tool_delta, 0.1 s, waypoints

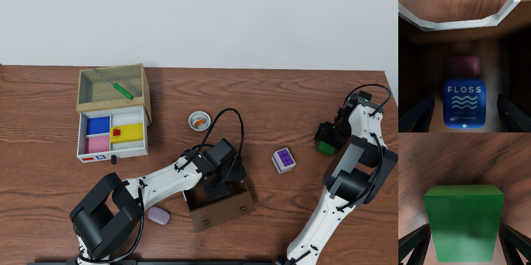R 447 862 387, 1 100 1, 87 0 -49, 75. L 58 831 244, 30 95 8, 26 0 -97, 67. Camera 879, -1 89 46, 100 1 0

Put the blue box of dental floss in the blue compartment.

R500500500500500501501 L495499508500498496501
